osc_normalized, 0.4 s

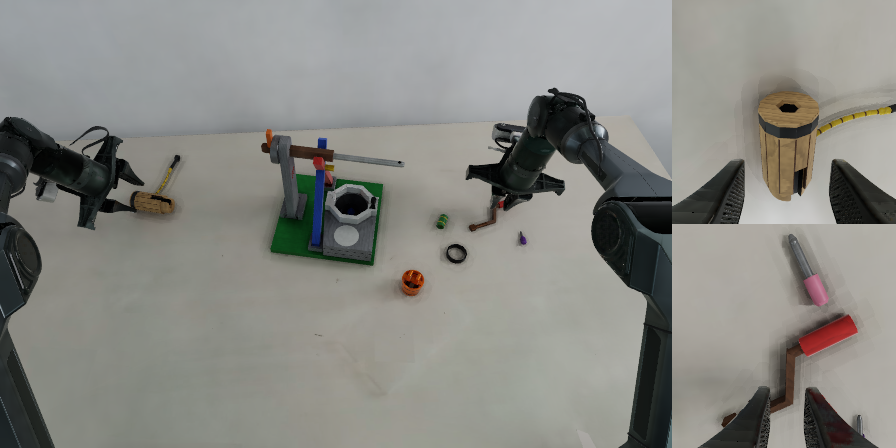R 488 -309 44, 6 4 -100, -23 -97 -5, 20. L 527 378 61, 27 -35 -90, 90 -24 37, 48. Camera -2 27 714, 56 -3 -83, -5 -100 0

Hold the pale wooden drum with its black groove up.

[0.001, -0.001, 0.002, 0.000, 0.000, 0.000, 0.59, -0.006, 0.000, -0.016, -0.005, -0.001, 0.002, 0.03]
